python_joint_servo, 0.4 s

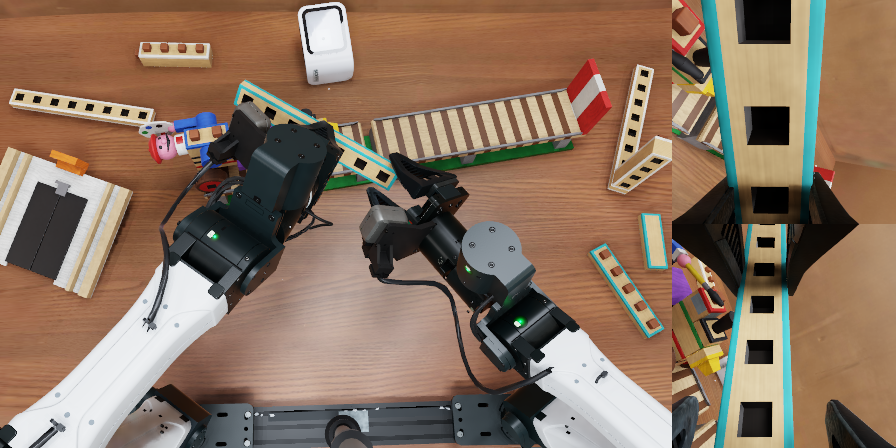R joints 36 55 27 18 1 -55, 293 -44 268, 82 55 -13, 40 -40 82, 57. L joints -36 74 62 -22 -12 -87, 338 36 280, 77 -34 -54, 41 -38 83, 31. Camera 22 33 910, 31 -2 -95, -3 -100 1
right.servo_j([0.629, 0.967, 0.477, 0.317, 0.024, -0.959])
right.gripper.move(0.057)
left.servo_j([-0.627, 1.286, 1.083, -0.391, -0.212, -1.510])
left.gripper.move(0.031)

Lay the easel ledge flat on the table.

right.servo_j([0.637, 1.026, 0.482, 0.379, 0.023, -0.957])
left.gripper.move(0.000)
